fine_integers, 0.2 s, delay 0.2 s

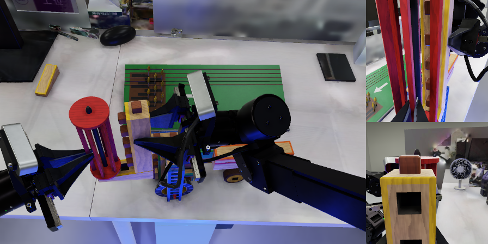R 258 63 295, -26 95 17, 96 27 0, 31. L 229 146 258, 58 -81 -1, -81 -58 0, 4. Camera -1 -2 701, 57 1 -82, 8 -100 4
25817,6341,29550,-8976,-11808,-10715,3125,22934,14553,25792,16572,-8583,16455,391

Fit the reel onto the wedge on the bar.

25785,6361,29561,-8977,-11809,-10713,0,22901,14553,25029,16525,-8602,16503,0
